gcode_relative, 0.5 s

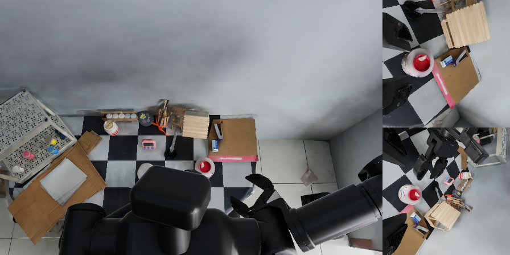R 169 -200 286, 52 63 -57, 77 -64 0, 82. L 222 -61 160, 57 -32 -76, -49 -87 1, 45. Camera 41 -38 1322, 33 1 -95, 0 -100 -1

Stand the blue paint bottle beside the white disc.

T2 G91 G1 X30.6 Y18.1 Z-10.3 A-1.2 B0.6 C6.0 S44.5
